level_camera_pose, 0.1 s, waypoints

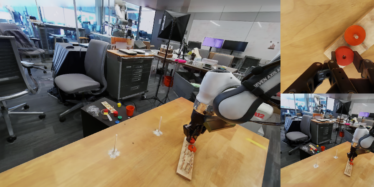R 307 429 431, 1 100 -1, -94 1 -33, 36. Camera 466, 6 44 90, 99 -12 0
R577607358501600499406501467036

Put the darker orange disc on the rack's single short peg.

R577608358500600499406500467000
